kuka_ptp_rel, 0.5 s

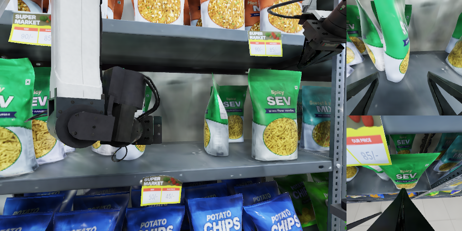R joints -16 31 51 -54 -11 -8, 204 -323 274, 84 -4 -55, -4 -100 1, 0. L joints -54 110 19 80 -51 -8, 307 100 102, 99 -5 -12, -5 -100 -1, 97. Camera -150 64 156, 99 -16 -3, -16 -99 0

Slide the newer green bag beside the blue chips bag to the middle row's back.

L: PTP_REL {A1 2.44, A2 -6.93, A3 2.12, A4 -6.42, A5 -2.10, A6 1.86}
L: GRIP(98.2)
